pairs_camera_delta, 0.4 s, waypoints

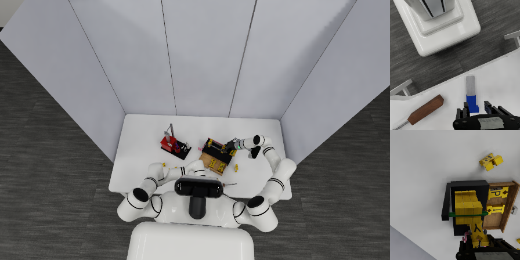R 193 115 1428, -46 18 87, -50 76 -42, 36. L 37 324 1419, 5 37 93, -91 -36 20, 37. Camera 1458, 0 -48 -88

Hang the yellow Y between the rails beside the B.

R: position x=-38 y=-17 z=+11 rotation rx=+0.2 ry=-0.3 rz=+0.1 grip=-12 | L: position x=+0 y=+0 z=+0 rotation rx=+0.1 ry=+0.1 rz=+0.1 grip=+1
